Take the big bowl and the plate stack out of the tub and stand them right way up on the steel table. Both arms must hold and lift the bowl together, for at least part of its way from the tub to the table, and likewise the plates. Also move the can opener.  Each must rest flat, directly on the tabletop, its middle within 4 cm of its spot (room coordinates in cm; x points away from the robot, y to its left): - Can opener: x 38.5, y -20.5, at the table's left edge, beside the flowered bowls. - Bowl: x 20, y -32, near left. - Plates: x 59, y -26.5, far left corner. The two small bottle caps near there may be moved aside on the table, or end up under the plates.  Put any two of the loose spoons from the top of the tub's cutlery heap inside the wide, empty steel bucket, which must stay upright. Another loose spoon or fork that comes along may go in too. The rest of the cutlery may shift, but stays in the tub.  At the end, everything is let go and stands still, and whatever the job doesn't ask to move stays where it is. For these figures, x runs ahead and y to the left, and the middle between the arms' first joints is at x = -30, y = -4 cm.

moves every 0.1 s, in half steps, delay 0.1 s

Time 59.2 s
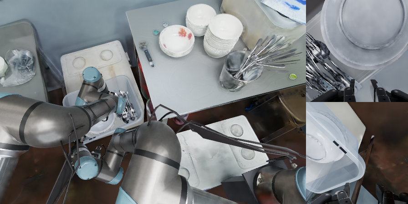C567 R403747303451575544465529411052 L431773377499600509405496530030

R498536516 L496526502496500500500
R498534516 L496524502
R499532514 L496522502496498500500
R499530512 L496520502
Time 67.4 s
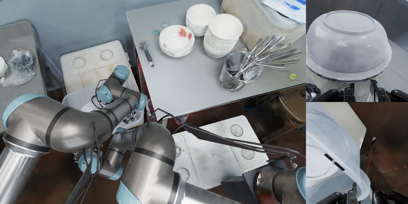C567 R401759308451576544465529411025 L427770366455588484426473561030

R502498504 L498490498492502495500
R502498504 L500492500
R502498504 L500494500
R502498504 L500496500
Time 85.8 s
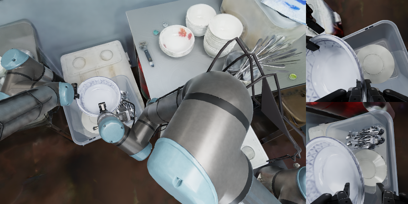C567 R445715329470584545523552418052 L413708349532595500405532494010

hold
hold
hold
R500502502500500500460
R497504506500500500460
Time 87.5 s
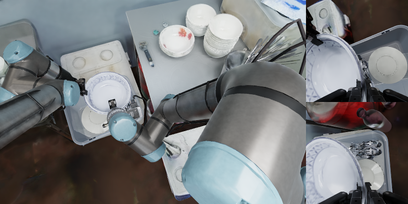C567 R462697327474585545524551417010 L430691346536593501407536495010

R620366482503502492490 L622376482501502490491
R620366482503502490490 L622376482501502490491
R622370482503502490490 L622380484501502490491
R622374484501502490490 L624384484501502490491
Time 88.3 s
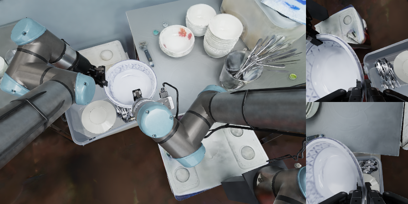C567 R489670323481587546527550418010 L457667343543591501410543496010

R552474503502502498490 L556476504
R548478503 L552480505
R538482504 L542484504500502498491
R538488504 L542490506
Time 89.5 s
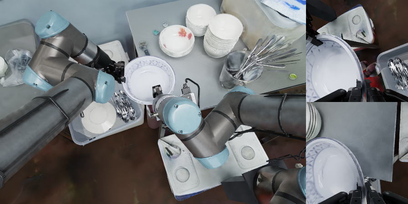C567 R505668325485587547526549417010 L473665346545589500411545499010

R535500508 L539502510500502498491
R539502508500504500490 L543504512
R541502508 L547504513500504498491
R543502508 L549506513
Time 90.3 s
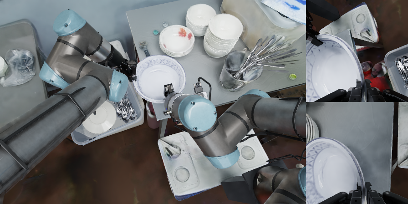C567 R515669327486587547524549416010 L484666348546589499411546501010

R537502508 L541504512
R539502508500504498490 L543506512500502498491
R541502508 L547506513
R543502508 L549506513500504498491
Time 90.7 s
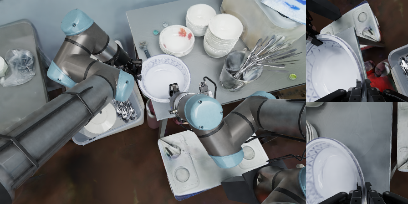C567 R520670328488587547524549416010 L489667350546589499411546502010

R545502511 L549506513
R545502511502502500490 L549506513
R535502508 L539504510
R535502508502502500490 L539506510500502498491
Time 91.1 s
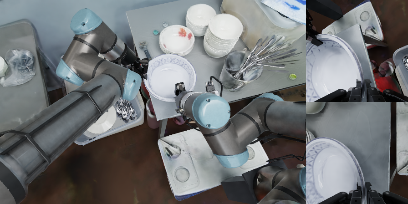C567 R525671329488587547523549416010 L495668351547588498412547503010

R537502508 L541506510
R539504508500504500490 L543508512500504498491
R541504510 L545508513
R539504510 L545508513
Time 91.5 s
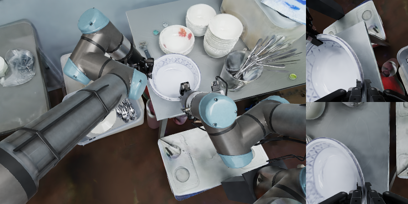C567 R530671330489587548522549416010 L499669352547588498412547504010

R537504508500502498490 L543508512
R535504508 L539506510
R531506507 L535508510
R527508507 L531510507500502498491
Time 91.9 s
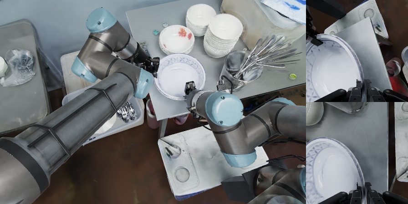C567 R534672331490587548522548415010 L504670354547588497412548504010

R523508506502502500490 L527510507
R521508506 L525510507
R520508506 L521510506
R518508506 L520510506
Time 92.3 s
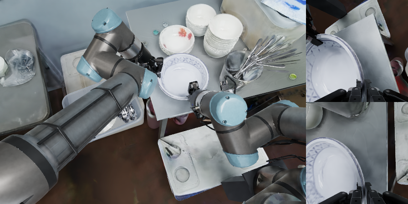C567 R537673331491587548522549415010 L507671354548588497412548505010

R516508504 L518508506
R514506503 L518508506
R512506503 L514506503
R510506503 L512506503
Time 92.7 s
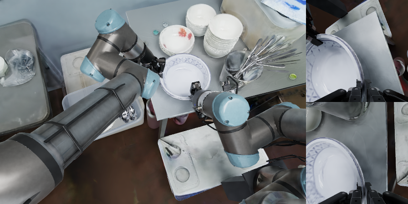C567 R539674332491587548521549415010 L509672355548588497413548505010

R508506503 L510506503
R506506503 L508508503
R506506503 L508508503
R504506502 L508506503
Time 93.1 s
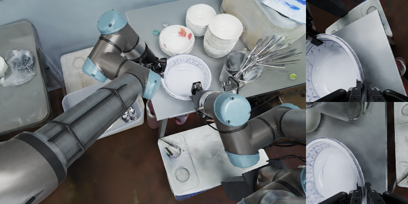C567 R540675332491587548521549415010 L510673355548588497413548505010

R504506502 L508506503
R504506502 L506506503
R504506502 L506506503
R504506502 L506506503
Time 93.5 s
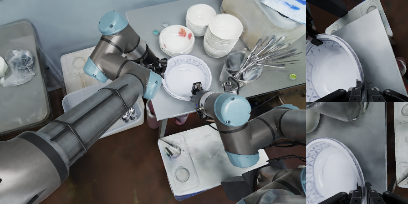C567 R541676332491587548521549415010 L511674355548588497413548505010

R504506502 L506506503
R504506502 L506506503
R504504502 L506506503
R504504502 L506506503
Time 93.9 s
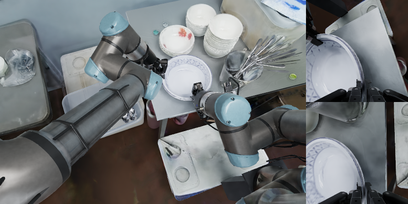C567 R541677332491587548521549415010 L511675355548588497413548505010

R504504502 L506504503
R502502502 L506504503
R502502502 L504502502
hold
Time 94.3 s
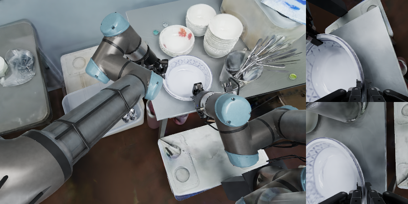C567 R542678333491587548521549415010 L511676356548588497413548505010

hold
hold
R500498498500500500540 L502498500500502500536
R500496498500500500540 L500496500500502500536
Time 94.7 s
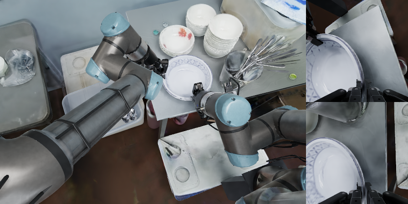C567 R542678333491587548521549416010 L512676356548588497413548505010

R505456474500500500540 L478456502500502500536
R509416453500500500540 L456416502500500500536
R487384428500500500533 L422382512500500500527
R467364408500500500518 L397358524500500500511
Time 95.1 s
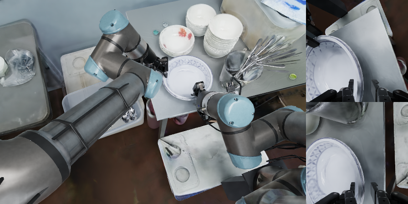C567 R542672329491587548521549415047 L509671356548588496413548506046

R467390424 L413386521
R454386417 L405384527
R446382412 L399380530
R435370403 L386368535
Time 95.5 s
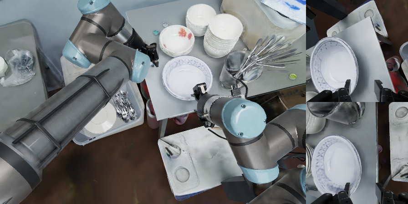C567 R537658319491587548521549415050 L498656359548588496412548506046

R447394422 L407392529
R444388416 L400386530
R440382412 L396380532
R433368403 L384368535
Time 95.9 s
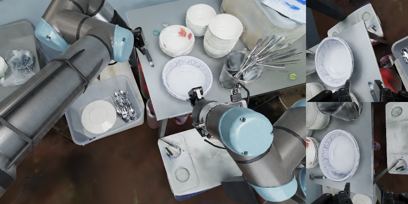C567 R531646310491587548521549415050 L487644363548588496412548506046

R447394422 L407392527
R463424444 L432422519
R481454466 L459454510
R490474483 L478474504
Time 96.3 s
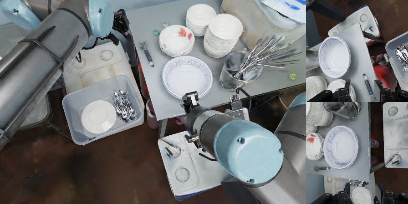C567 R524633300491587548521549415050 L476631366548588496412548506046

R495486491 L488486501
R498492496 L494490499
R500494498 L496494500
R500498500 L498496500
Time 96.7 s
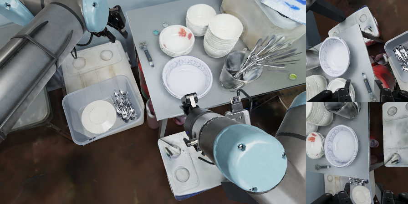C567 R523632299491587548521549415050 L474629366548588496413548506046

hold
hold
hold
hold
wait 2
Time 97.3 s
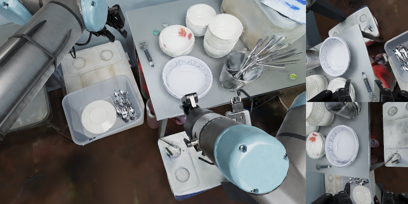C567 R523631299491587548521549416050 L474629366548588496413548506046

hold
hold
hold
hold
R496498502
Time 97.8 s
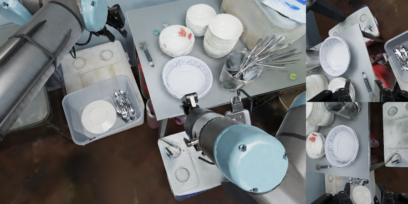C567 R523632299491587548521549415050 L474629367548588496413548506046

R481496508500502502500
R460494518500504504500
R429490531501506508500
R397490544501506512500
R366496555500508516500
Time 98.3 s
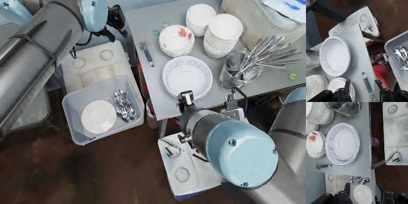C567 R518631302490587548519549415050 L474629366548588496413548506046

R335504564500510520500
R306518571500512524500
R279536574499514526500
R257560574499514530500
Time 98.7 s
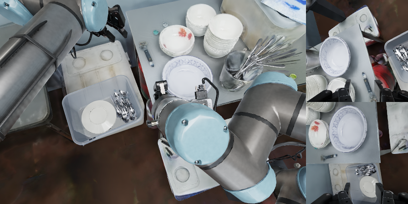C567 R498632310485586549511550414050 L474629366548588496413548506046

R310554555500512524500
R298576550500512524500
R286602545497512526500
R261634542495514530500
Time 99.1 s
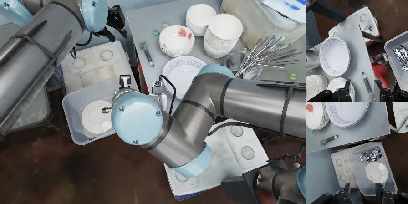C567 R473640317479584549501551414050 L474629366548588496413548506046

R308614531496510524500
R301642522495512526500
R298670510495512528500
R341640504496510522500
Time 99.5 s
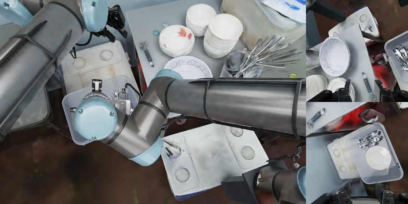C567 R447656321472583549491548413050 L474629366548588496413548506046

R332672495494510523500
R333700483493510525500
R369664483494508521500
R368692473494510523500
